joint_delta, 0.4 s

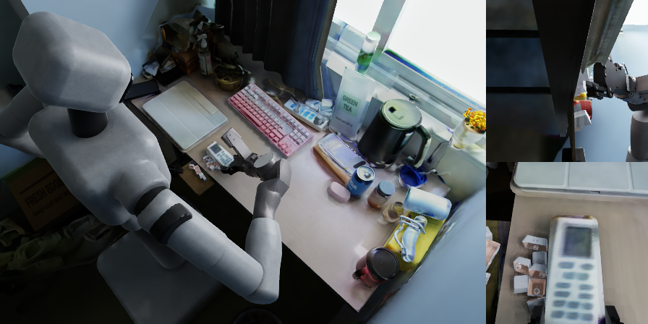R joints 21 46 -46 -102 9 19 58, 325 -45 24, -3 72 -70, 100 5 1, 56. L joints 43 33 29 -97 -88 4 -46, 180 58 -3, 70 -72 0, 2 3 100, 2. Camera -50 -523 1039, 35 38 -86, 73 -68 0

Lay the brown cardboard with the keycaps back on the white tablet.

R447538502435507506468459 L500500500500500500500498
